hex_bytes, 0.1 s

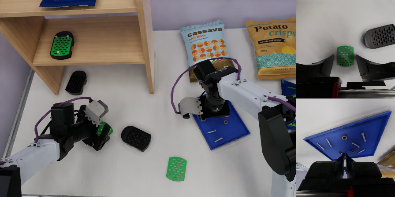R 186 823 351, 0 100 0, -8 0 100, 3. L -239 834 311, 46 71 52, 75 0 -66, 78. Camera 852, -7 88 46, 100 8 0

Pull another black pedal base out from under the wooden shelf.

81280181F8138017A2FFF8008008008008008001DE
